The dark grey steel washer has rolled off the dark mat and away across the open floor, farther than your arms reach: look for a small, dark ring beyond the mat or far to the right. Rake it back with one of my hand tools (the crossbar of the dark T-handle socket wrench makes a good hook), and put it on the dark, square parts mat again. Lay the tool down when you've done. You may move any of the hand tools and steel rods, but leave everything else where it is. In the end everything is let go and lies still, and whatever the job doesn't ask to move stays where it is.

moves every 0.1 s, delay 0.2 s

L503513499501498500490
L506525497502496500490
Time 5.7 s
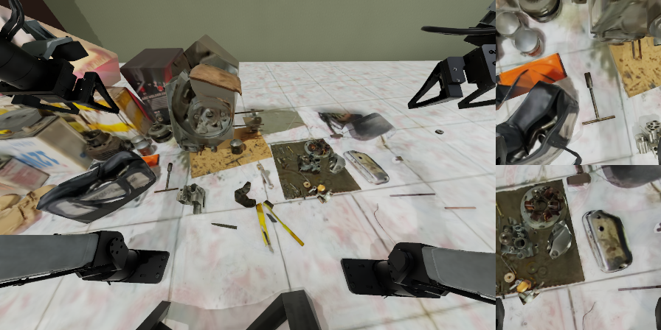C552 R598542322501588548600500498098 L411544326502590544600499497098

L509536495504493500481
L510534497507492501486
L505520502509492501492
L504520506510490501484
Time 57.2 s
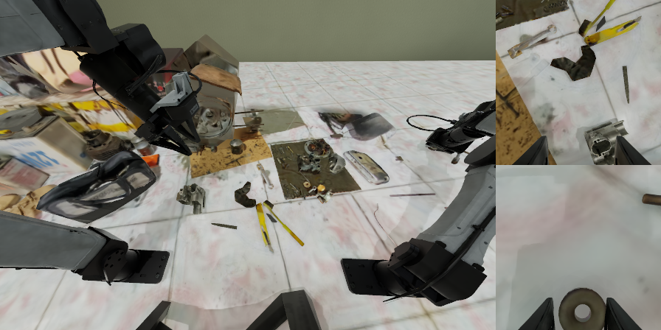C552 R703616366543579543570500428031 L468560312555583489481500402044

R498507495498500502473
R498507495498500502473
R495492493
R493477490
R489455486
R485433483
R478415481500498500490
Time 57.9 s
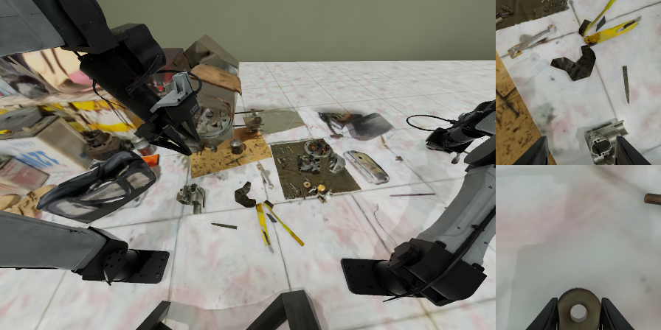C552 R703616366543580542570500428028 L468560312555583489481500402044

R484420487503498497490
R479417487504497496490
R470439486502494497490
R458460483500492499490
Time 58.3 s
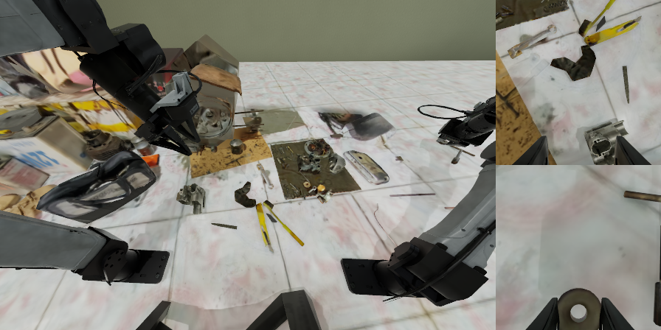C552 R698600361541582540570500428028 L468560312555583489481500402044

R460471486500491499490
R461472490503490497490
R464470493506489495490
R465470492506489495490
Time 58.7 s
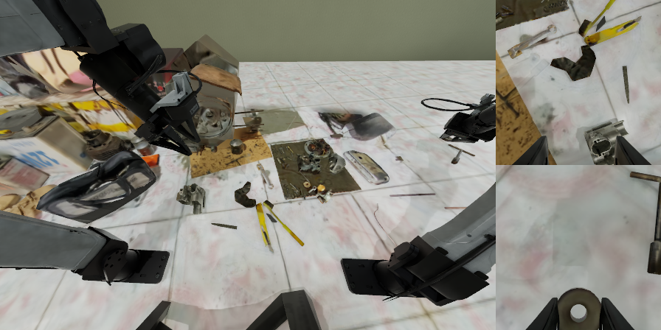C552 R686594356536584539574500432028 L468560312555583489481500402044

R465468494507489494490
R464468496508488494490
R460472493507488495490
R471473496506490495490
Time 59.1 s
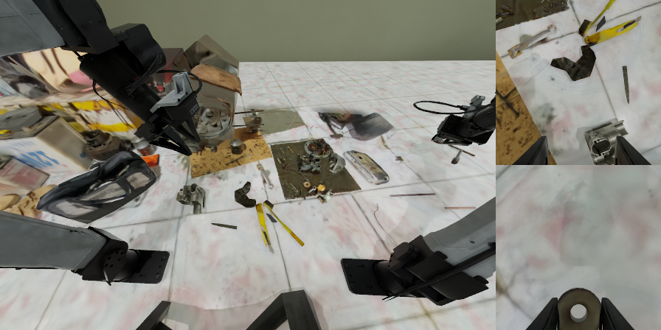C552 R674593351532585542579500439028 L468560312555583489481500402044

R471473496507490495490
R468476495507490495490
R459479490505488496490
R468477494506490496490
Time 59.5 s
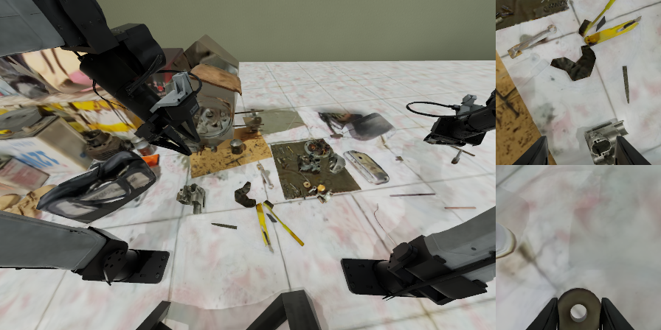C552 R663591349529584546585501447028 L468560312555583489481500402044

R469476495506490496490
R467479493506490496490
R458483489505489497490
R466482492505490497490
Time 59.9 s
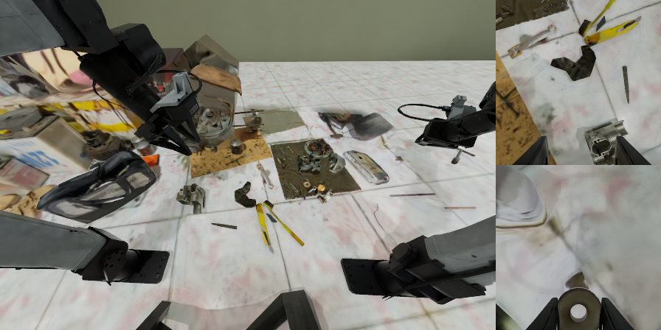C552 R652590346525584549589501454028 L468560312555583489481500402044

R467481493506490497490
R466482492506490497490
R458486487505489498490
R466485491505490498490
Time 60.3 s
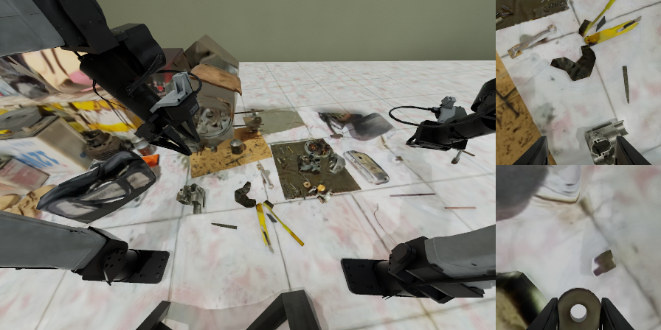C552 R641589342520583552593501462028 L468560312555583489481500402044

R467484492505491498490
R465487490504490498490
R456490486504489498490
R466489488504491498490
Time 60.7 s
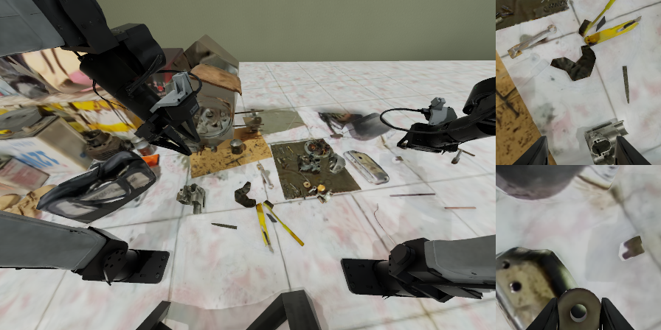C552 R630588339516582554596501471028 L468560312555583489481500402044

R467489488504491499490
R465491487503491499490
R456494483502490500490
R465493485502492500490
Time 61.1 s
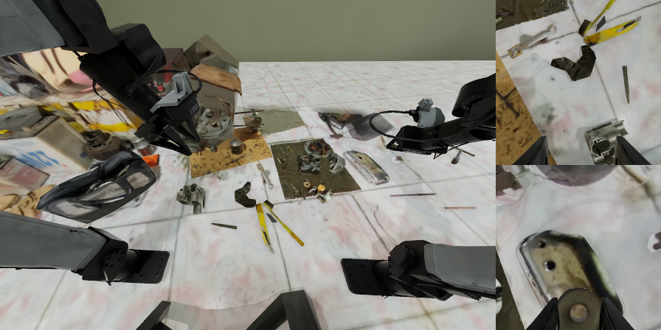C552 R619587337512581557598500480028 L468560312555583489481500402044

R468493485502493500490
R467495484502493500490
R458497481501492500490
R469496484501494500490
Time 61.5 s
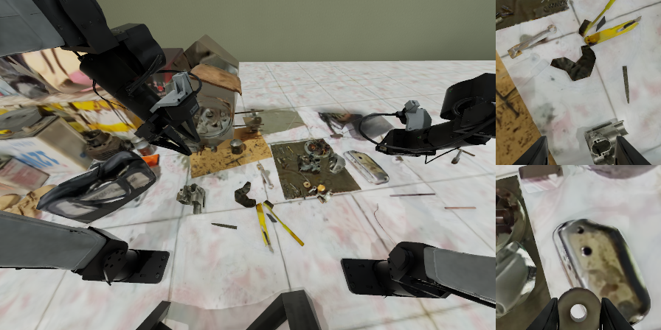C552 R607586334505581559600500491028 L468560312555583489481500402044

R471497484501496500490
R470500483501496500490
R460503480501493500490
R472500484501496500490
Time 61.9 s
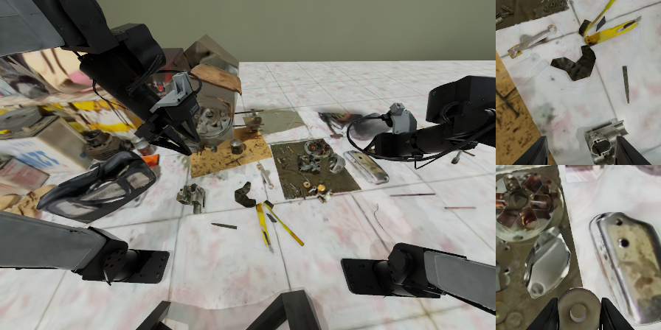C552 R595586330500581559600500501028 L468560312555583489481500402044

R479510487501498500490
R483521488501499500490
R478530487502498500490
R484531493504499500490
